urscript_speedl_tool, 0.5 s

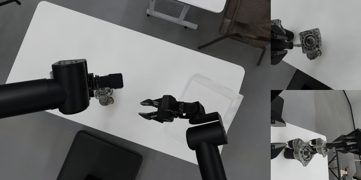R 29 870 12, -86 50 5, 16 17 97, 35. L -178 828 90, -8 100 2, 11 3 -99, 23. Camera 1156, 0 99 10, 100 0 0

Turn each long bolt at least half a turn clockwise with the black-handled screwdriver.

speedl(in_tool([0.000, 0.000, 0.000, 0.00, 0.00, 0.00]), a=5) # right
rq_move(171) # right
speedl(in_tool([0.003, 0.000, 0.013, 0.00, 0.00, -0.03]), a=5) # left
rq_move(255) # left
